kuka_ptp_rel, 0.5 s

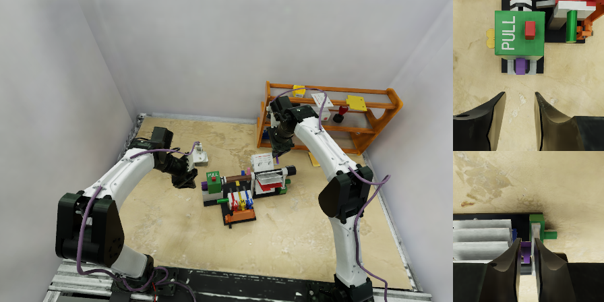R joints 27 133 135 -71 5 8, 455 -107 141, 34 7 -94, 25 -97 2, 15. L joints -5 88 66 -50 42 64, 306 192 136, 17 -69 -70, -97 -25 1, 34. Camera -83 53 819, 62 4 -79, 8 -100 2

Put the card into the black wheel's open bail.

R: PTP_REL {A1 -0.01, A2 0.38, A3 1.18, A4 -0.67, A5 0.26, A6 0.41}
R: GRIP(15.4)
